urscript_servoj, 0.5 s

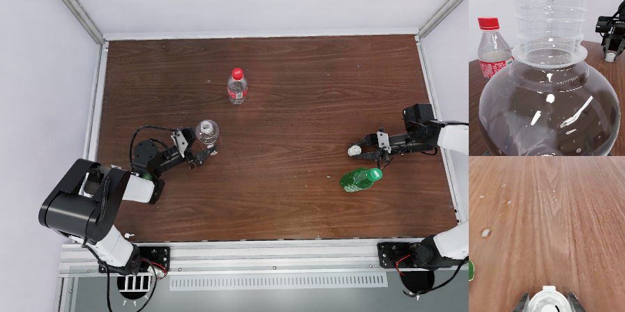R joints -1 114 57 -34 -58 -92, 310 -265 18, 1 84 -54, 100 0 1, 32. L joints -16 113 25 78 44 5, 338 185 79, 50 -86 -13, -86 -50 3, 64. Camera 105 109 786, 25 0 -97, -2 -100 -1
servoj([-0.0186, 1.9847, 0.9924, -0.6002, -1.0106, -1.6045]) # right
rq_move(167) # right
servoj([-0.2765, 1.9710, 0.4380, 1.3553, 0.7615, 0.0945]) # left
rq_move(80) # left

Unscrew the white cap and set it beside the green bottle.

servoj([-0.0068, 2.0260, 0.9783, -0.5740, -1.0489, -1.6074]) # right
rq_move(98) # right
servoj([-0.2875, 2.0497, 0.4422, 1.4692, 0.7503, 0.0753]) # left
rq_move(0) # left
